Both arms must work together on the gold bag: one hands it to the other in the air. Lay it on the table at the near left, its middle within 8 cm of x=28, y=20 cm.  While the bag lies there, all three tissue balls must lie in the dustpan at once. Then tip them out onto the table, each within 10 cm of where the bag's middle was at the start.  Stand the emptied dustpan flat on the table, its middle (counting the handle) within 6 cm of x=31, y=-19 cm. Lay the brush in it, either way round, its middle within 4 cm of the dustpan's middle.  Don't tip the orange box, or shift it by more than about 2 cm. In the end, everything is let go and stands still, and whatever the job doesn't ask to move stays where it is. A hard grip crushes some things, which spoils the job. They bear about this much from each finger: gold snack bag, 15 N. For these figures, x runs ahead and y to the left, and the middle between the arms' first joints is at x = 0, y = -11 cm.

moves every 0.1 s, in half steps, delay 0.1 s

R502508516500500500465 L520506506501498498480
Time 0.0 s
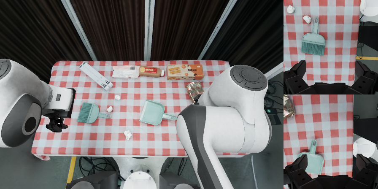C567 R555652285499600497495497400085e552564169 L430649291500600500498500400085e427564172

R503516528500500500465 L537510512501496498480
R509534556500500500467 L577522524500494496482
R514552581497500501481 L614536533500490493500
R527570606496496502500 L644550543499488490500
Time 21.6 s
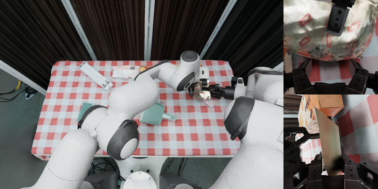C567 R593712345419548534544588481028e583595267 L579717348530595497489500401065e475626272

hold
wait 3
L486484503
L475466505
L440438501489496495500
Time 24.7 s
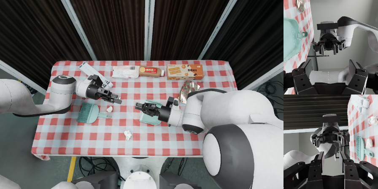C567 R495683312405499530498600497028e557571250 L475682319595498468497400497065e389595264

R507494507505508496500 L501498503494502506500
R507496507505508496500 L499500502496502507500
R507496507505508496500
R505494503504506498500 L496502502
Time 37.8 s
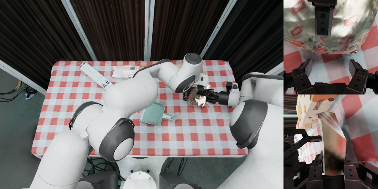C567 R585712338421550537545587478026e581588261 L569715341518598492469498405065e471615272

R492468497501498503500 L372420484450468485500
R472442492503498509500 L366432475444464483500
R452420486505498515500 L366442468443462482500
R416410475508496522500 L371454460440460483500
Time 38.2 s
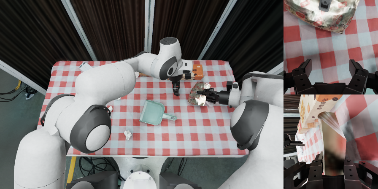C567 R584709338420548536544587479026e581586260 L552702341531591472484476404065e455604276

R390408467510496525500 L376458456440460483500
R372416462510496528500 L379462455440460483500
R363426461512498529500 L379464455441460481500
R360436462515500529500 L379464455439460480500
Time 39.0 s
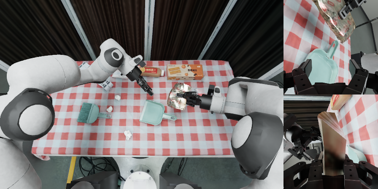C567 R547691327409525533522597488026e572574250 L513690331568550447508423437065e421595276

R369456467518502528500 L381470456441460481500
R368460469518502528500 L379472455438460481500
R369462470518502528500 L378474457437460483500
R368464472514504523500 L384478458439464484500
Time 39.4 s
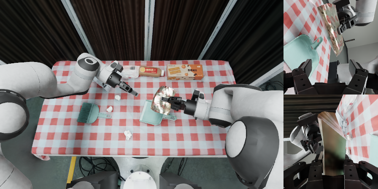C567 R525687320406511532509599494026e568572250 L494685326585523452506407465065e406593272

R370468473512504518500 L392482461442466486500
R384470477510506511500 L417486470452474490500
R395470482508506505500 L439488477461482494500
R423472491508506503500 L469490485474492500500
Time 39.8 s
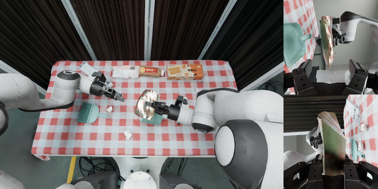C567 R505685313405502531501600496026e563572251 L478683321594503465499400491065e395593267

R444478497507506500500 L491492492483498504500
R474482507506508499500 L502494497490502505500
R493486515506510499500 L504494498494502506500
R505488518506510502500 L503494499494504506500
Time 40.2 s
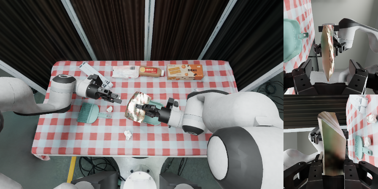C567 R495683310405501530500600497026e559570249 L475682320595499468498400497065e392593265

R507488519506508502500 L503496499494504506500
R507488519506508502500 L501498498494504506500
R507488519506508502500
R506488516504506500500
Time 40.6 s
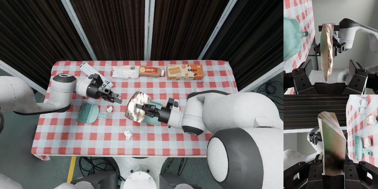C567 R495683311405501532501600497026e559570248 L476682320594500467500400499065e393592265

R502490511 L496502502
R503492507 L496502502
R501496503 L498502503
hold
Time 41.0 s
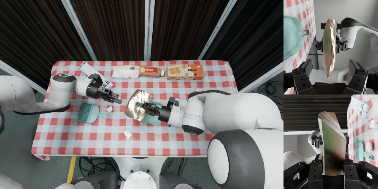C567 R496682312406501534501600499026e559570248 L475682319594501467501400500065e394591265

hold
hold
hold
hold
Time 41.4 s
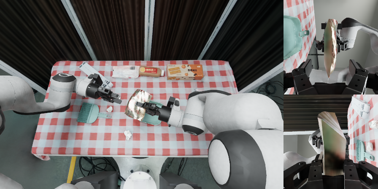C567 R496681312406501534500600499026e559569248 L475682320594501467501400500065e395591265

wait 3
L523502494
L545502486
L569502478
L586504470
L584506469
L573504468
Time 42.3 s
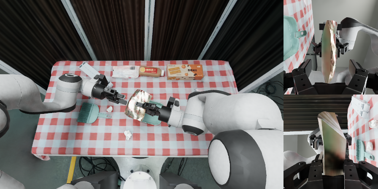C567 R496681312406501534500600499026e559569248 L484681318594499465500400502065e397591266

L544504476506496502500
L520504484506494502500
L504502491506494502500
L497502493506494502500
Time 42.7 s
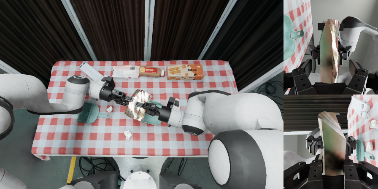C567 R496682312406501534500600499026e559569248 L492682315594498465499400503065e400591268

L497502493506494502500
L497502493506494502500
L498500492506496502460
L498498492503498502460
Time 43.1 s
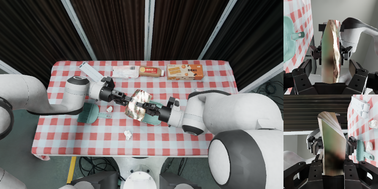C567 R496682312406501534500600499026e559569248 L491682315594499467499400501064e400591267

L500496496503500502462
L501496498502500501478
L502498501502500501494
hold
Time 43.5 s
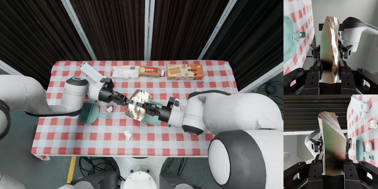C567 R496682312406501534501600499026e559569248 L491682314595501467501400500025e400589266

R500500500502500501534
R500500500502500501534
R500500500502500501533 L480500506
R500500500501500503521 L456500512
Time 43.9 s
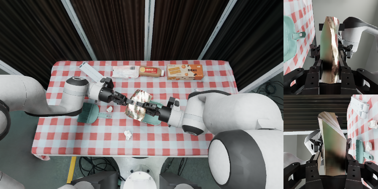C567 R496682312406501534501600499045e559569248 L491682314595501467501400499025e400589266

R500500500501500503509 L410500513
L368500512
L331504496503502509500
L315508480504500519500
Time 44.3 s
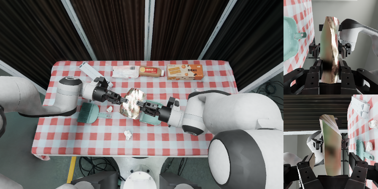C567 R496682312406501534500600499060e559570248 L481682316595500470500400500025e397588263

L315510454506498528500
L322508433507500530500
R496494507495498490500 L335510410507500533500
R491486511491496480500 L343514396507500533500
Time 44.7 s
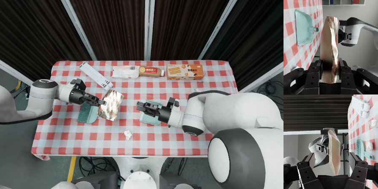C567 R496682312406500534500600499060e559570248 L453684313596511476511401497025e392583255

R474486521482494462500 L351520384505498532500
R456480531475490446500 L355526378505498532500
R440478537470486433500 L362540375504498534500
R432474539468484424500 L366552375504496534500
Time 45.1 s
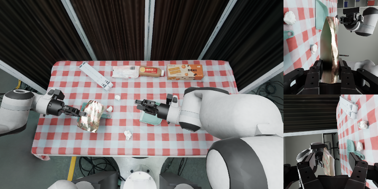C567 R494685315407518531516598491060e556567244 L430687299595526481526404494025e393574244

R432480539467482422500 L382574383504496534500
R438490541469484423500 L395592389504498531500
R445504548471488424500 L428598416501500524500
R450516551472490425500 L454598442499504516500
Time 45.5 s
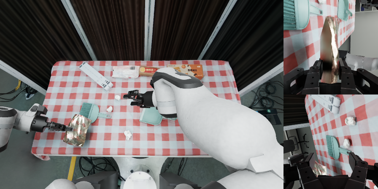C567 R483684320419557513553582478060e547563234 L413697283590542488541409492025e393571237

R446528561483496423500 L477582466499506509500
R440538571492498424500 L488574482498510503500
R448532562501502446500 L490554489496510500500
R445538567504502446500 L489540491496510500500
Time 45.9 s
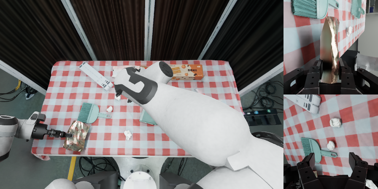C567 R477687324444583501580554474060e542564237 L410706279588547491547412492025e391572237

R452542571504500438500 L487528491496510500500
R456546576507500431500 L484522495494510501500
R443546573506500432500 L483520496496510502500
R449538560507500445500 L484520495494510501500
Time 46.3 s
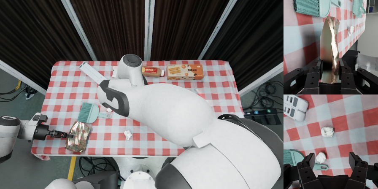C567 R471697329478597497595521476060e533571246 L410708278588547490546412492025e389573239

R459528552508500458500 L486518496496508500500
R475508546509502475500 L489514498496504500500
R488488540510504488500 L494510498
R493474536510504495500
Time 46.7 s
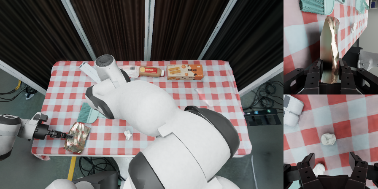C567 R466706332498600496598501478060e522579252 L408711278587548486547412491025e388575240

R497464531511504498500 L501496498
R493464526511502498500 L503492499
R488464523511502498500 L503490499
R487468516508502498500 L501490498
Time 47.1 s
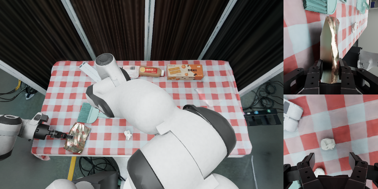C567 R466706335500600497597500477060e522580252 L408712278587547486546412492025e387576241

R491476506506502499500 L501492498
R498484499 L501492498
R503492495 L500492500
R508498495 L500492500
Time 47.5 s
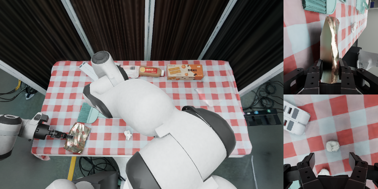C567 R464702337500600500597500477060e521580252 L408712278587546486546411492025e387576241

R508502495 L500494500
R506504494 L501494498
R503504495 L501496498
R502502494 L502498497
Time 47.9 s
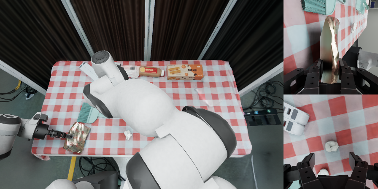C567 R465702337500600500597500476060e521580251 L408711278587547486546412492025e387576241

L505500496
L505502496
L504502498
hold
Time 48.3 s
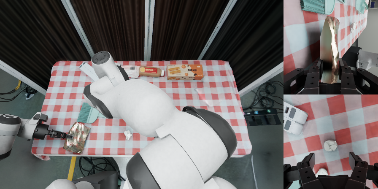C567 R465702336501600500597499476060e521579251 L408711277587547486546412492025e388575241

hold
hold
hold
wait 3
R498504503502510501495 L499502502500500500523
